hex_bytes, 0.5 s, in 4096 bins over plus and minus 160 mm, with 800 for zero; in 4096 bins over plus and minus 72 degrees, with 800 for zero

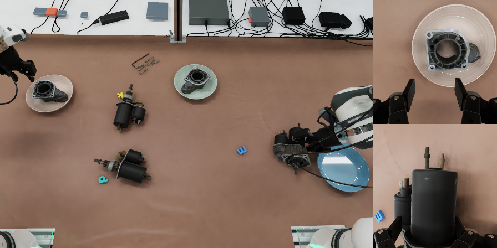R 458 911 378, -51 85 7, 82 51 -25, 81. L -606 797 599, -4 100 -2, 100 4 1, 58. Camera 951, 3 89 46, 100 -3 0

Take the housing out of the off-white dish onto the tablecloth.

7F67E65658028048011408107E89A97FB8027F5560
